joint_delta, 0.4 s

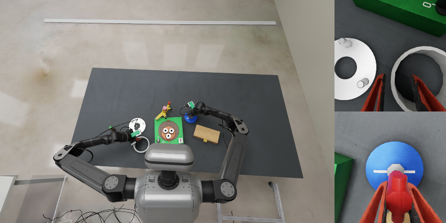R joints 26 149 -85 -22 -77 44, 505 -178 76, 18 6 -98, 41 -91 2, 22. L joints -13 113 -41 35 50 -12, 315 236 90, 23 -45 -86, -90 -44 -1, 31. Camera 78 5 1225, 37 1 -93, 3 -100 0

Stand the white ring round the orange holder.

R500500500500500500478 L526510459493479550495
